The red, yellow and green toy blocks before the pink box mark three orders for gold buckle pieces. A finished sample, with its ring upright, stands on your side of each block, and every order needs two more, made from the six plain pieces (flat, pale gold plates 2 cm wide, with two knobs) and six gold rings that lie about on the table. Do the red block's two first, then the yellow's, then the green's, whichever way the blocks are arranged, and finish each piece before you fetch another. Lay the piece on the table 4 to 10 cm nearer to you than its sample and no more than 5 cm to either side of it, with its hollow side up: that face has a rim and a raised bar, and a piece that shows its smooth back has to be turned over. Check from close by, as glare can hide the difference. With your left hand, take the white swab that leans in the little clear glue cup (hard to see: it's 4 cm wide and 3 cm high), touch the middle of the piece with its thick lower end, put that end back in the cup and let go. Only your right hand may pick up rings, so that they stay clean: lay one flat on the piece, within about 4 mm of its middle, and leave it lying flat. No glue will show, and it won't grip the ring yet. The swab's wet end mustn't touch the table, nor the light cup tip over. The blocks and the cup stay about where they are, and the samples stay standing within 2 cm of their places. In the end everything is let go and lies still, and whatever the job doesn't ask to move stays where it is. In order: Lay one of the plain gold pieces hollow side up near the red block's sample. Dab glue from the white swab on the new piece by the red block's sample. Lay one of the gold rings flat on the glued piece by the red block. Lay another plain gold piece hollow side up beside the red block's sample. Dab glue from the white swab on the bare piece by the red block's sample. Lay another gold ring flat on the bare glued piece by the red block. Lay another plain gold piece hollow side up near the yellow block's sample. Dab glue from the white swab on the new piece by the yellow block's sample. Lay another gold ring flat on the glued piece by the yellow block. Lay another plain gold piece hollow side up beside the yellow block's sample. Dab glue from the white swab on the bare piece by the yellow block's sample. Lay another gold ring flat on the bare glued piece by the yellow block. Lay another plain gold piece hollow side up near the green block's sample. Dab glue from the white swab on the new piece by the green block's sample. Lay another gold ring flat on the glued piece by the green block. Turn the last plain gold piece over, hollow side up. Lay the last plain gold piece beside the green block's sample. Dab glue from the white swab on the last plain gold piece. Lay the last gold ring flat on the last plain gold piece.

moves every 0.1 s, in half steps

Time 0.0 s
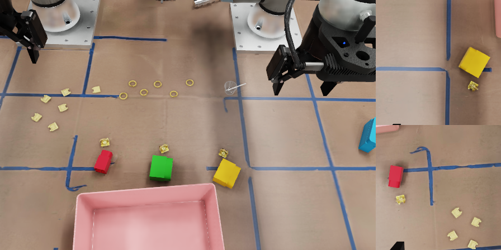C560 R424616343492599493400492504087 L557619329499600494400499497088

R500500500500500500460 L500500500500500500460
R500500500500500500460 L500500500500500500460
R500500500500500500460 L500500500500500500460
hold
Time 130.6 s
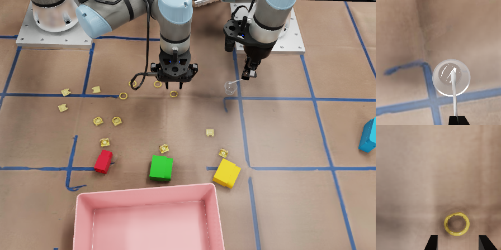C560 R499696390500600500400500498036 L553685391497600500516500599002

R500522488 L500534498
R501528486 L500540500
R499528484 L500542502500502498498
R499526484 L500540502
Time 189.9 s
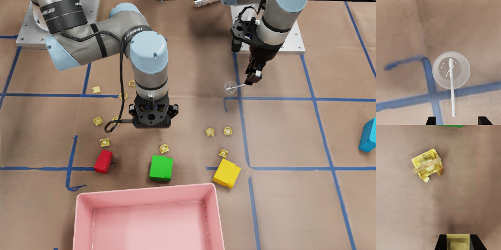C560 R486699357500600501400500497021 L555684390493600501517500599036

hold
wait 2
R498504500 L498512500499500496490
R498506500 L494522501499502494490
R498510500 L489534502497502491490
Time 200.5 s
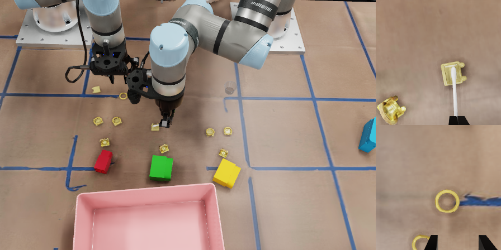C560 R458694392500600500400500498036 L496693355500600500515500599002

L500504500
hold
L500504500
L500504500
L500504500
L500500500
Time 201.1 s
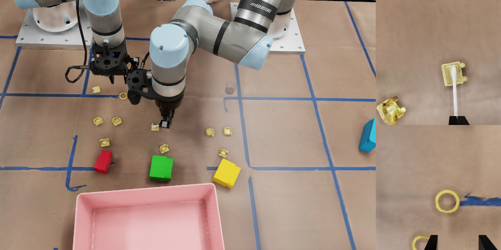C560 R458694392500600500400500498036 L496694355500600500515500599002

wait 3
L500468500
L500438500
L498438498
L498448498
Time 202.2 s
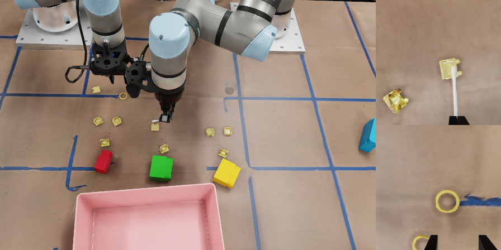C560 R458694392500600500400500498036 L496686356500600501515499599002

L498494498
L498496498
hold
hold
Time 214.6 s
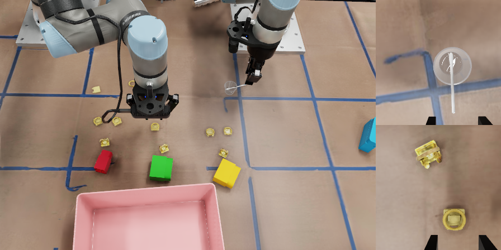C560 R486690360500600501400500498036 L556684390498600500514500599036

R501464504
R502482500
R502490498
R502494498
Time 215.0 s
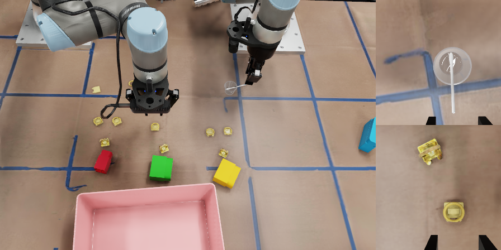C560 R486687360500600501400500498036 L556684390498600500514500599036

hold
hold
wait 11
R489504502502504500500
R460514507509512497500
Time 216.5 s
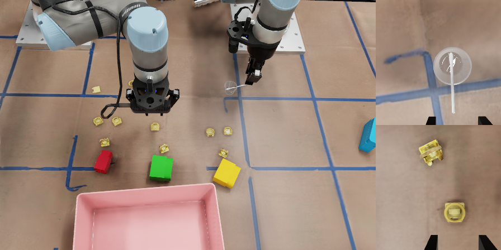C560 R486687360500600501400500498036 L556684390498600500514500599036

R420526516519526495500
R377536530532544490500
R341544548546560484500
R318546571555578477500
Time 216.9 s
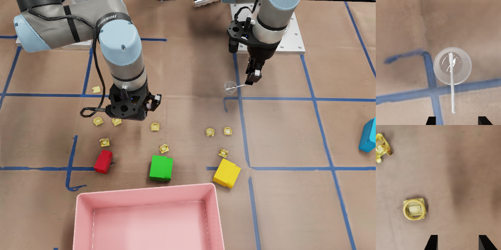C560 R475690362503599510401502510036 L556684390498600500514500599036

R313544592562592471500
R325534611566602463500
R348522619567610457500
R379508616563614453500
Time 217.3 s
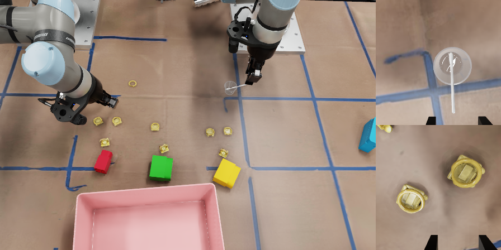C560 R450696376527591532416506553036 L556684390498600500514500599036

R412494606558614452500
R439484589551610452500
R462478566542598457500
R477476547533584461500
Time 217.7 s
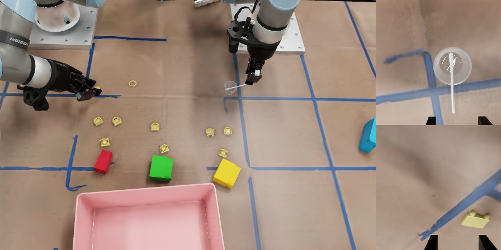C560 R441695387559575532449503586036 L556684390498600500514500599036

R489478528523562472500
R493484515516542480500
R497490508508524489500
R498494502505512495500
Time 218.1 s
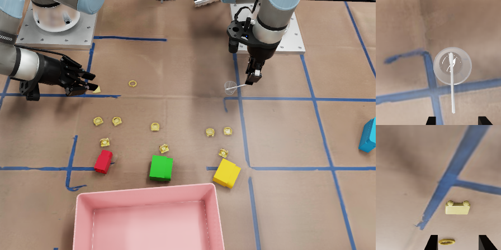C560 R440693390571566524468500595036 L556684390498600500514500599036

R500496500502506498500
hold
hold
hold
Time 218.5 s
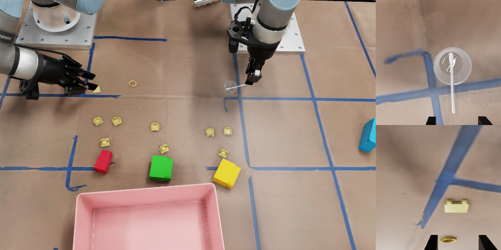C560 R440693390572566523470499595036 L556684390498600500514500599036

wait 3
R498512500
R498524500
R496536499
R498544502
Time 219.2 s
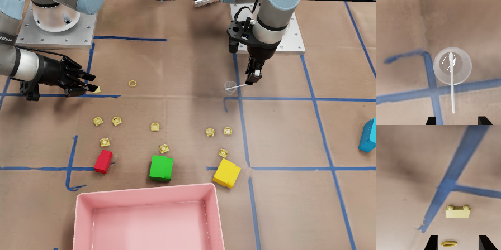C560 R440695390572566523470500595036 L556684390498600500514500599036

R498544502
R498534500
R498524500
R498514500500498498494
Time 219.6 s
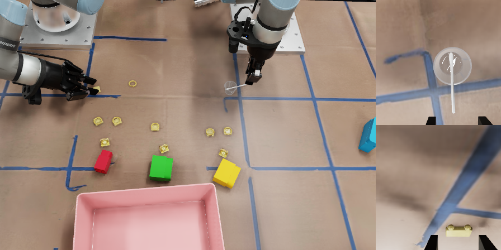C560 R440699390572566523470500595036 L556684390498600500514500599036

R498508502500498498494
R500504502500500500494
hold
hold
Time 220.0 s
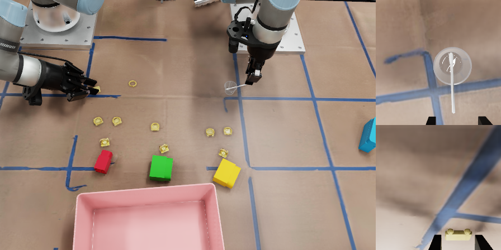C560 R439700390572566523470500595029 L556684390498600500514500599036

hold
hold
hold
hold
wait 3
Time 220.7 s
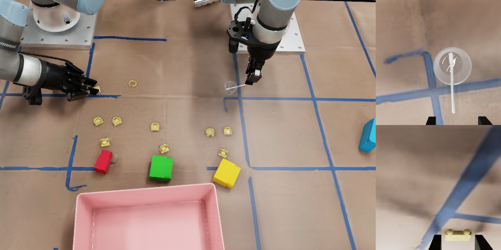C560 R439700390572566523470500595029 L556684390498600500514500599036

R500500500500498500482
R500500500500498498482
R500500500500498498482
hold
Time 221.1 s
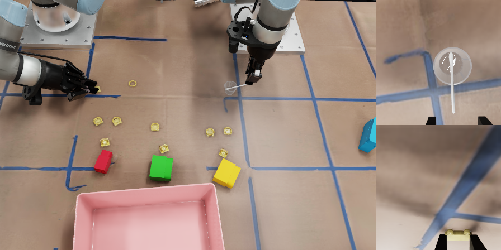C560 R439700390572566523470500595021 L556684390498600500514500599036

R500502500500500500491
R500502500500500500492
R500502500500500500492
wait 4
R500466500
R500432500
R500432500467472490490
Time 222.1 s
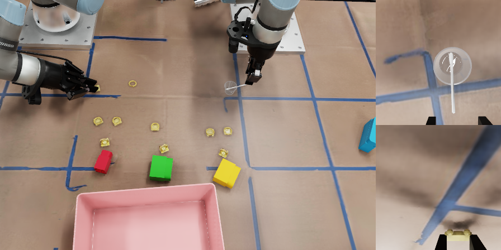C560 R439698390572565524469500595020 L556684390498600500514500599036

R500446498435442480490
R500466500404414470490
R500482500385396463490
R500490500373386461490
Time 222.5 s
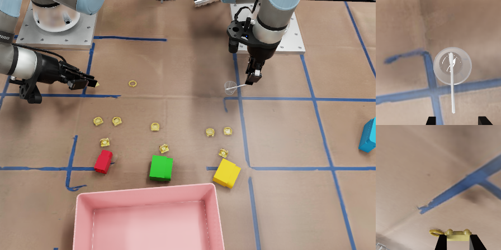C560 R439692390572565523448528581020 L556684390498600500514500599036

R500496500369382458490
R500498498365380457490
R500498500363376457490
R500498500360374456490
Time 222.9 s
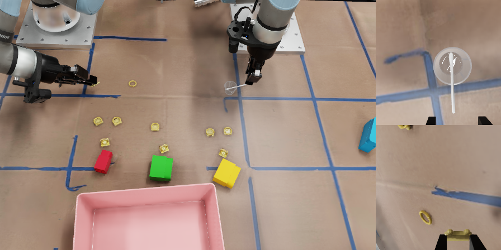C560 R439692390572565523431567525020 L556684390498600500514500599036

R500498500358372454490
R500498500356368454490
R500500500352366453490
R500500500350364452490
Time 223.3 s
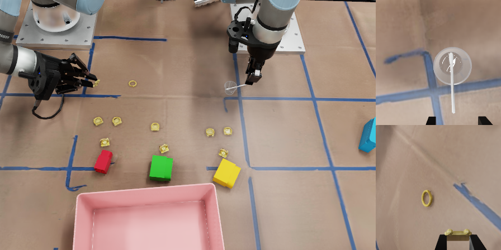C560 R440692390572565523451571450020 L556684390498600500514500599036

R500500500346360452490
R500500500345358449490
R500500500341356449490
R500504500371386448490
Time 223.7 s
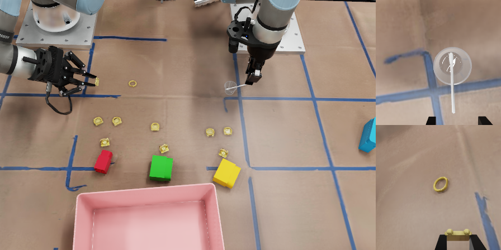C560 R440692390572565523496537407020 L556684390498600500514500599036

R500508500401414450490
R500510500433440453490
R500512500463464459490
R500514500484482467490
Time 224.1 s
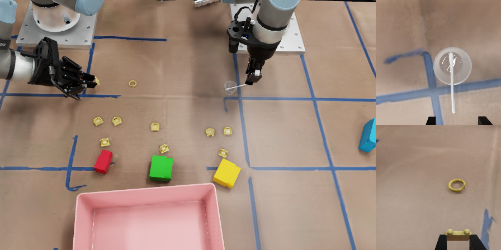C560 R440693390577559525528504404020 L556684390498600500514500599036

R500514498495492471490
R500512498502498476490
R500510498504500478490
R500510500506500481490
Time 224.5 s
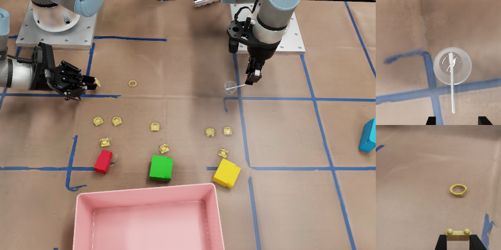C560 R440694390582551527531500405020 L556684390498600500514500599036

R500508500506500481490
R500508500505500483490
R500508500505500485490
R500508500505502485490
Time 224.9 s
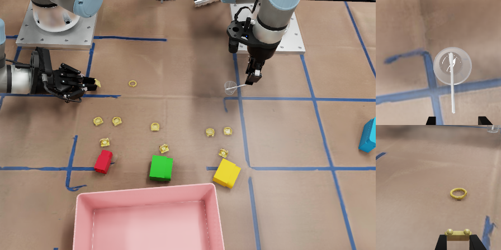C560 R440695390586543528531500405020 L556684390498600500514500599036

R500506500504502489490
R500506500504502489490
R500504498504500489490
R500506498504500489490
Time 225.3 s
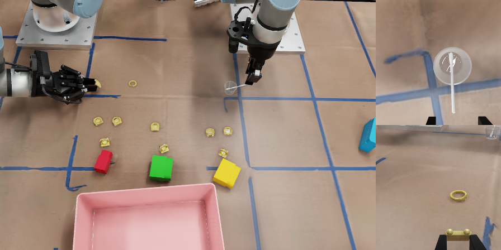C560 R440696390588538528531500405020 L556684390498600500514500599036

R500506498504500487490
R500506500504500487490
R500506500504502487490
R500506500504502487490
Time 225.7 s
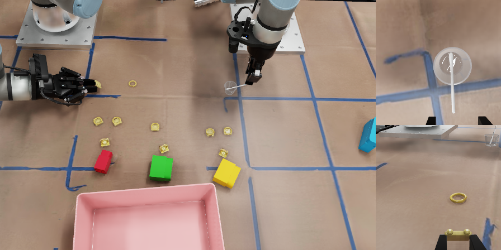C560 R440697390590533529531500405020 L556684390498600500514500599036

R500504500502502490490
R500502500501500494490
hold
hold
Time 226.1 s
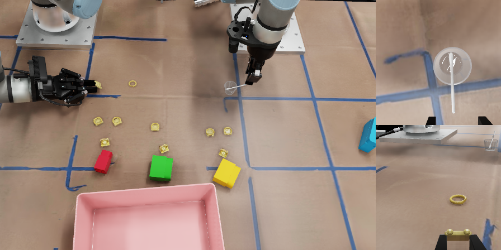C560 R440697390591530529531500405020 L556684390498600500514500599036

R500500500500500500516
R500500500500500500516
R500500500500500500516
R500500500500500500516
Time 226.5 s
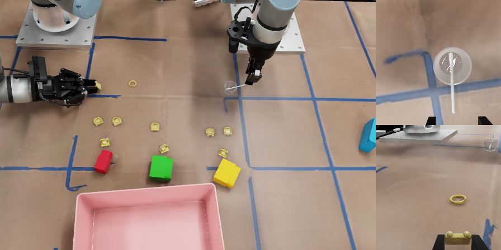C560 R440697390591529529531500405030 L556684390498600500514500599036

R500500500500500500512
hold
hold
hold
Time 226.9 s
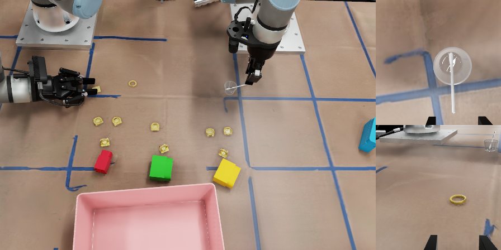C560 R440697390591529529531500405036 L556684390498600500514500599036

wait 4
R500498500495500515500
R502498500490500531500
R502496500486500546500
R504496501482500556500
R504496501481500560500
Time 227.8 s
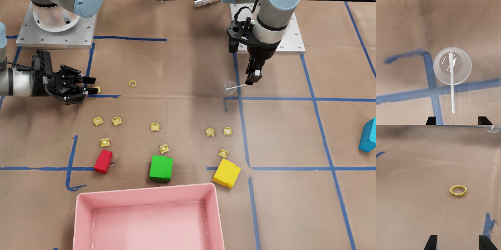C560 R440697390585545528531500405036 L556684390498600500514500599036

R504496501481502562500
R504494501478502563500
R502494500478502563500
R502492500478500563500
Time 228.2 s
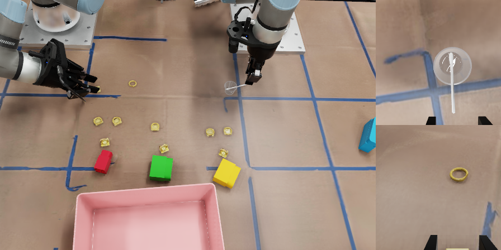C560 R441697390572565524531501405036 L556684390498600500514500599036

R502492500478500563500
R502492500478500563500
R502492500478500563500
R500492500478502565500
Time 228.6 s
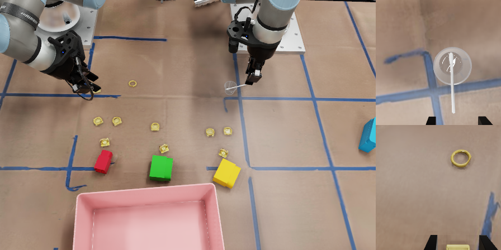C560 R441696391549586517531501405036 L556684390498600500514500599036

R500490498478502565500
R500490498478502565500
R500490498476500563500
R502488498476500563500
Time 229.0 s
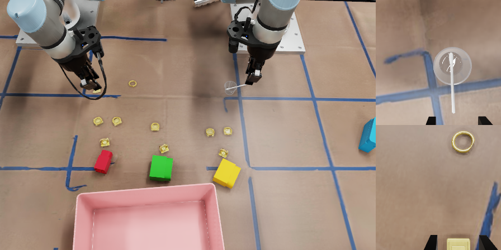C560 R441695391524597509531501405036 L556684390498600500514500599036

R502488498476500563500
R503488496487546548500
R503490496494590535500
R501494496496632520500
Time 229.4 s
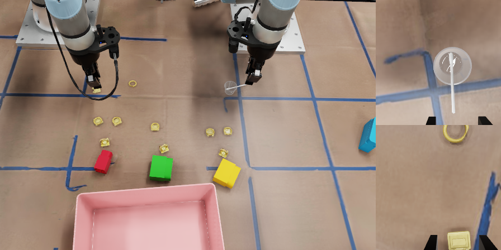C560 R441694391503600502515501401036 L556684390498600500514500599036

R501496496498660510500
R500498498499674504500
R500500498500682502500
R500500498500686502500
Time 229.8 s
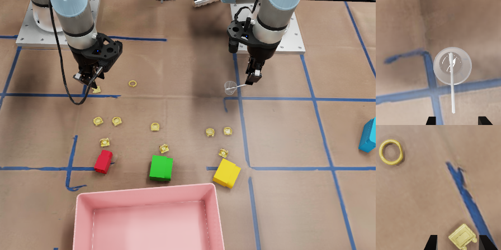C560 R441694391500600500451500413036 L556684390498600500514500599036

R500500498500692500500
R500500498500696500500
R500500498500700500500
R500500498500704500500
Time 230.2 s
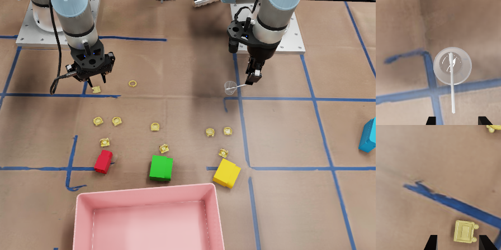C560 R441694391500600500406500466036 L556684390498600500514500599036

R500500500500708500500
R500500500500712500500
R500500500500716500500
R500500500500722500500
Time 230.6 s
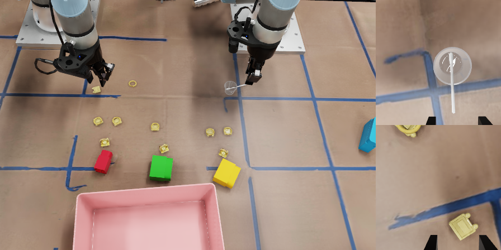C560 R441694391500600500407500536036 L556684390498600500514500599036

R500500500500726500500
R500500500500684500500
R500500500500644500500
R500500500500602500500
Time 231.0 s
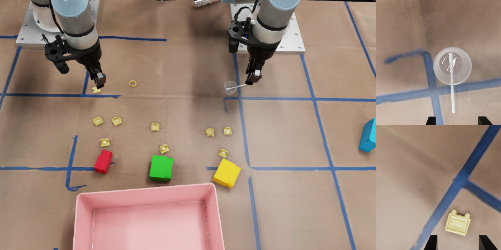C560 R441694391500600500450500587036 L556684390498600500514500599036

R500500500500564500500
R500500500500534500500
R500500500500516500500
R500500500500508500500
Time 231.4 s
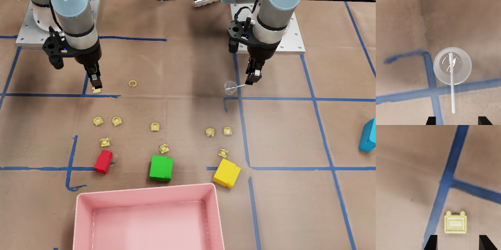C560 R441694391500600500469500595036 L556684390498600500514500599036

hold
hold
hold
hold
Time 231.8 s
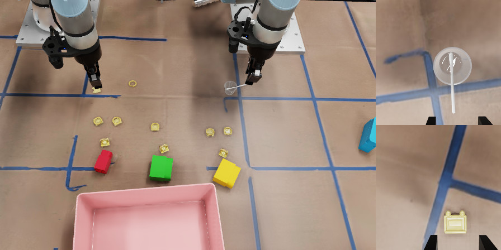C560 R441694391500600500470500595036 L556684390498600500514500599036

R496510499
R494522497
R492532497
R491536496
R491538496
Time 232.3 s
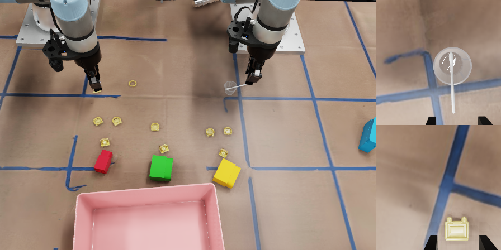C560 R440697390500600500470500595036 L556684390498600500514500599036

R490536498
R492530499
R494522499
R496514499
